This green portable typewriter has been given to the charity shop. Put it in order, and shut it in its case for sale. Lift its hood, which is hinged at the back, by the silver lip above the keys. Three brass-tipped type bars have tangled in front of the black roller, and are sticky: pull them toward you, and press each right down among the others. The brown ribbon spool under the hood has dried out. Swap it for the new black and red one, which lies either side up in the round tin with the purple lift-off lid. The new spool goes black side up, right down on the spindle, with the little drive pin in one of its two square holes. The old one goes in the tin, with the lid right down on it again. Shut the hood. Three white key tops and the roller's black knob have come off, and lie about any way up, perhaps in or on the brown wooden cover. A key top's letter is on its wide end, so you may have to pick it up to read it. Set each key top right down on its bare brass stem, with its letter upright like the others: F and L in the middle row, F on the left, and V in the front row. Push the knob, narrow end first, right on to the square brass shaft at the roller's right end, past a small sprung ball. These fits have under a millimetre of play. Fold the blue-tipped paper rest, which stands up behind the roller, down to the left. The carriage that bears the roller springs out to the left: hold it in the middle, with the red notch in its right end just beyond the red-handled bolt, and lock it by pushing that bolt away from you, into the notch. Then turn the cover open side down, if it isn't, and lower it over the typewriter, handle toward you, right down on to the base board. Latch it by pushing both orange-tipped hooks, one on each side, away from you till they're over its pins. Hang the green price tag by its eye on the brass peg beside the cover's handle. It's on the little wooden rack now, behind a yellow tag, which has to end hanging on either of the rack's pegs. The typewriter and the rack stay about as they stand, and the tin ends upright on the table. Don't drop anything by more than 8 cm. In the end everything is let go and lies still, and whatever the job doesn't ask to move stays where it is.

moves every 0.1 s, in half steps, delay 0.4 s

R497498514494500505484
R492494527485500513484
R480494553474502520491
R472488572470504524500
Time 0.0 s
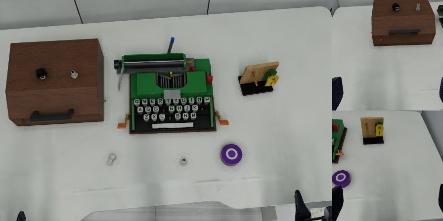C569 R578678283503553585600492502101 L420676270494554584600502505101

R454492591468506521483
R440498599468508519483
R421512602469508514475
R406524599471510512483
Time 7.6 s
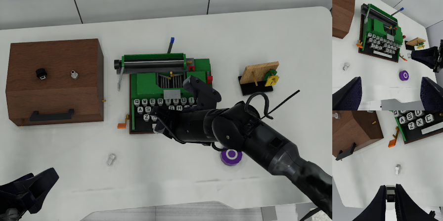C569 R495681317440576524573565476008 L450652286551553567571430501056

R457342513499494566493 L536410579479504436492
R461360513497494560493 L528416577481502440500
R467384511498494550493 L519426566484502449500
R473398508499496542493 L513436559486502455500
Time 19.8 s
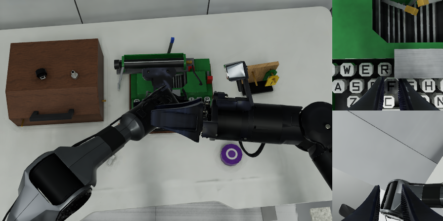C569 R495625302401505509509586551020 L499721346500592539600499503014

L502500494
L505500490
L505500492
L502500494
L498500496
L496500498
hold
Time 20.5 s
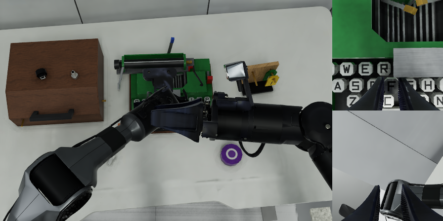C569 R495625302401505509509586551020 L499721345500592539600499503014

hold
hold
hold
hold
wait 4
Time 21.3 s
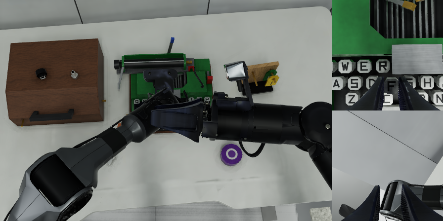C569 R495625302401505509509586551020 L499721345499592539600499503014

hold
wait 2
L500504500
L500510500
L500512500
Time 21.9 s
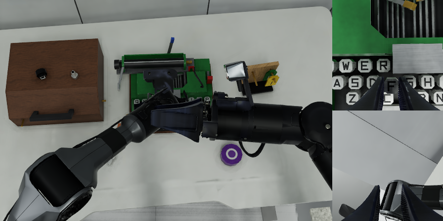C569 R495625302401505509509586551020 L499721344499592539600499503014

L498514500
L500512500
L502512500
L502512500
L502512500
L502512500
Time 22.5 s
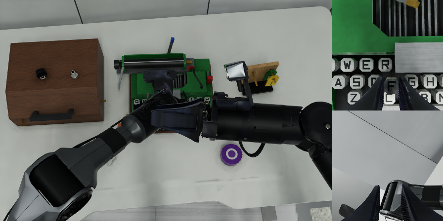C569 R495625302401505509509586551020 L499721344499592539600500504014

L502512500
L502512500
L502512500
L500510498
L498508498
L498504498
hold
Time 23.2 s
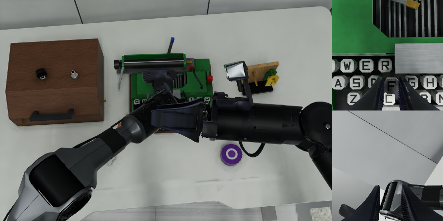C569 R495625302401505509509586551020 L499722344499592539600500504014

hold
L498500500498498500514
L498500500498498500505
hold
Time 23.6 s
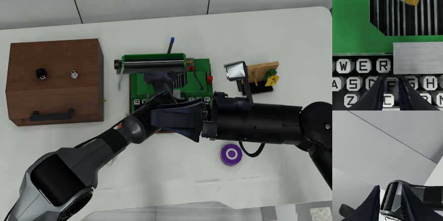C569 R495625302401505509509586551020 L499723344499592539600499503014

L500496502
L502492502
L502492502
L502494502
L502494504
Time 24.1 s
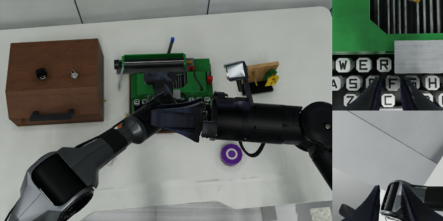C569 R495625302401505509509586551020 L499724344499592538600500503019

L502494504
L502494502
L502496502
L502496502
L500496500
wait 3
L496482498
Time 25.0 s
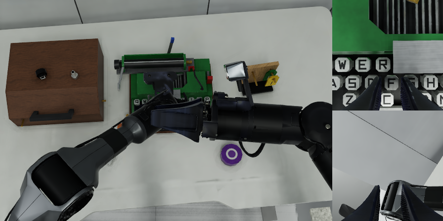C569 R495625302401505509509586551020 L499723344499592538600499504019

L492466495
L476468480500506500500
L459478465498512500500
L434496442496520502500
L421508429496526502500
L413522415496534500500
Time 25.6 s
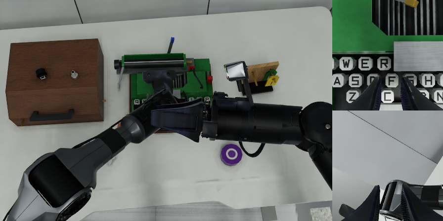C569 R495625302401505509509586551020 L499720344499592538600499504019

L411532408496538500500
L415538409498538498500
L423538413498536498500
L436532427498532498500
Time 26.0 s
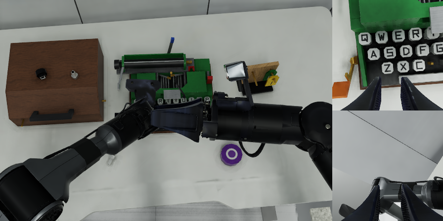C569 R495625302401505509509586551020 L487718333501593536600501494019

L445526439498528498500
L460520455500522498500
L471516467500516498500
L484510479500510498500
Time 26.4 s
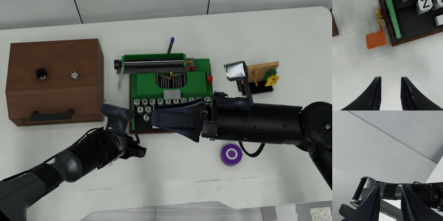C569 R495625302401505509509586551020 L472723318508595532597501474019

L489508487500508498500
L495506492
L498506496
L500504498
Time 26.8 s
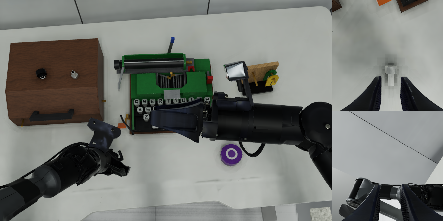C569 R495625302401505509509586551020 L465726310511595529593500463019

L500504498
L500504498
L500506498
L500504498
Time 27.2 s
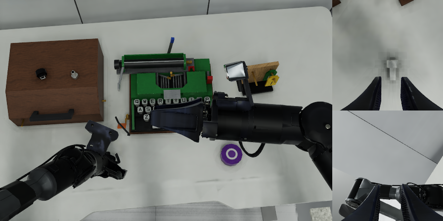C569 R495625302401505509509586551020 L464726309512595529592500461019

hold
hold
hold
L502516500
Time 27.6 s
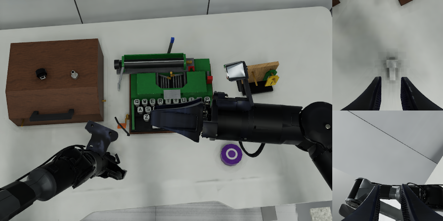C569 R495625302401505509509586551020 L464726309513595529592500461019

L504528500
L504534500500502500500
L502534498
L502528498
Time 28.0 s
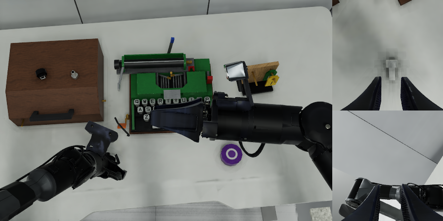C569 R495625302401505509509586551020 L464726309513595529592499460019

L500526498
L498524500
L498526500
L498526498
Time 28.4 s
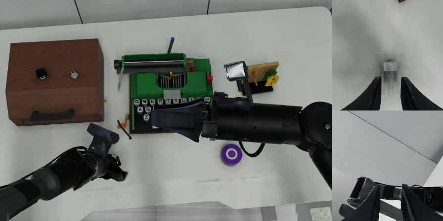C569 R495625302401505509509586551020 L464730309514594530592498460019

L498520498
L498512498
L498508498
L498508496
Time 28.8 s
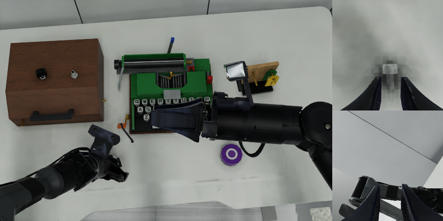C569 R495625302401505509509586551020 L465733309515594530592498460019

L498508496
L498508498
L498506498
hold
hold
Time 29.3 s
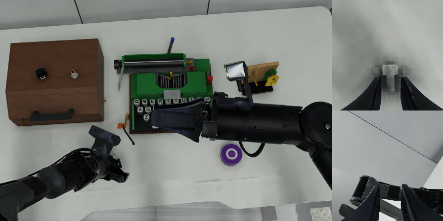C569 R495625302401505509509586551020 L465734309515594530592499460019

hold
L500500500500502502492
L500500500500502502492
L500500500500500500490
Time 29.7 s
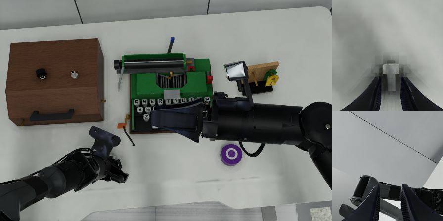C569 R495625302401505509509586551020 L464735309514595529592499460019

L500500500498500500491
L500500500498500500494
L500500500500500500495
L500500500500500500495
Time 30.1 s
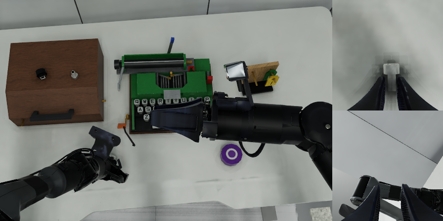C569 R495625302401505509509586551020 L464735309514595529591499460010

hold
hold
hold
hold
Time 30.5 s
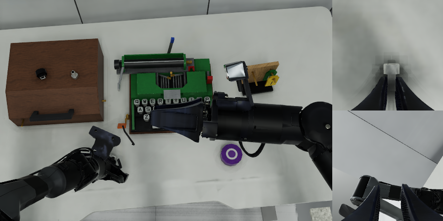C569 R495625302401505509509586551020 L464735309514595529591499460008

R498516498496498496516 L500476500
R496534496493496489516 L502452500
R493562493486494481508 L511424491507512493493
R491584491478492476500 L521404484515522485493
R489612491471490467500 L532390473524538474493
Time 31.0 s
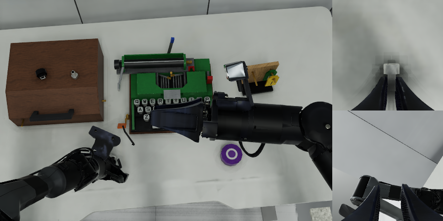C569 R495625302401505509509586551024 L464735309514595529591499459008

R487632489465486461500 L535384459527548470493
R487640487463486459500 L536380449529554468493
R487638485465486461500 L538378449529554468493
R489624485469486465500 L536384451529550468493
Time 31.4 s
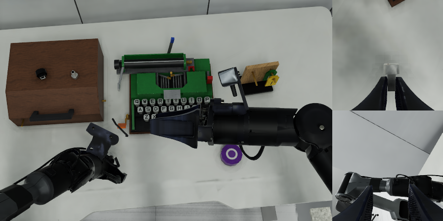C569 R495633301401515506516587546035 L466724307520593532588497453008

R489610487471488467500 L534390453527548470493
R491590489474490472500 L530406458522542474493
R493578489478492476500 L527418464520538478493
R495558490483494483500 L522434474516528481493
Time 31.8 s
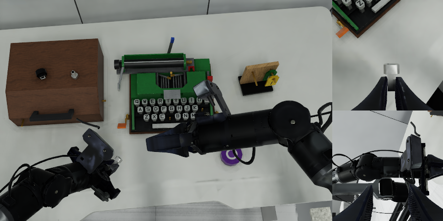C569 R493655299407536495533589532035 L472704300546582536569492428008

R495544492487494487500 L519442484513520483493
R495532492491496491500 L513456489511512489493
R497524494493498493500 L508464495509508491493
R497516494494498496500 L506472498507504493493
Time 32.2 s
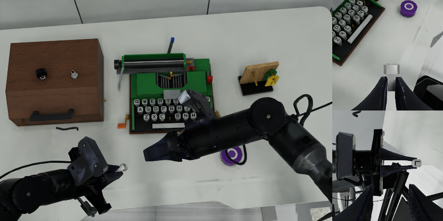C569 R492669297413548485544587523035 L476691293564571531550493414008

R496512496494498496500 L506478500504502494493
R496510498494500498500 L504480500502502494493
R498508498 L504482500
R498506498 L504482500
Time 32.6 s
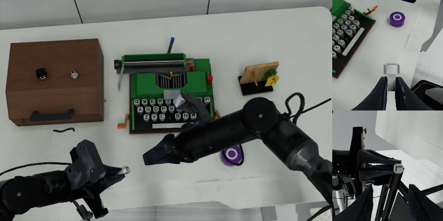C569 R492673296416551482547586521035 L478687291569566529544495410008

R498506498 L504482500
R498504496 L502486500
L502490500
L500496500
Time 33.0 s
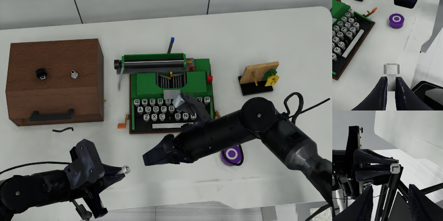C569 R492674296416551481548586520035 L478686291570566529543495410008

hold
hold
hold
hold
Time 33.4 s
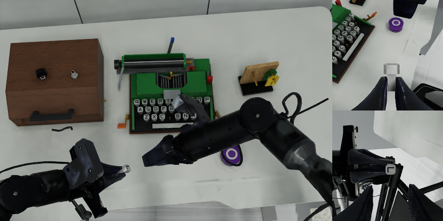C569 R492674296416551481548586519035 L478684292571564530543495410008

R497500508492508495500 L499506510508496503493
R493502513487518491500 L500512520518492505493
R490502525475530482500 L499516534529484508493
R487502539472542478500 L498522544539480511493
R484502549466550475500 L498518550547478512493
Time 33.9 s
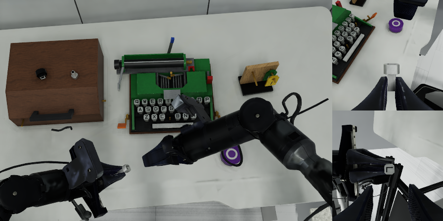C569 R492674296416551480548586519035 L478684292571564530542495410008

R484504551464552473500 L500512552550476508493
R484502551464552473500 L500512554549476510493
R486502549464552473500 L500514554549476510493
R488500545468548475500 L500508546545478510493
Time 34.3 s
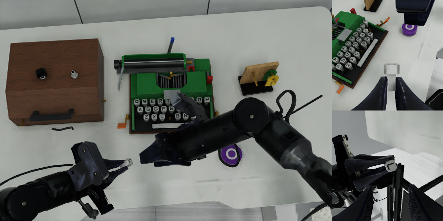C569 R491675297419557484558581497035 L479685296567560544548511413008

R488500543472544478500 L501500538541482509493
R491500535479534484500 L502496526534488507493
R494498526485526489500 L500498520526490506493
R497496518493516491500 L499502512518494505493
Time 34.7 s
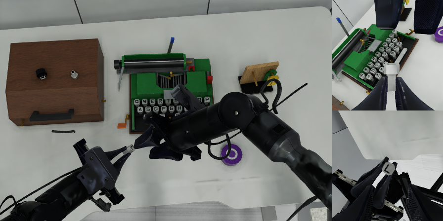C569 R488677303427567491565566463035 L480686304557548566557535426008

R497494514497512494500 L500502506512496503493
R497494512500506498500 L498506502508498503493
R499494510 L498508500
R499494508 L498510498
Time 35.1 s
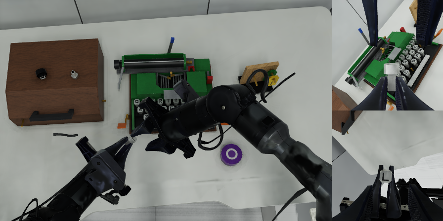C569 R487678308432573495562554443035 L481685309551537578561548437008

R499494508 L500510498
R499494510 L500508498
R499494508
R499494508
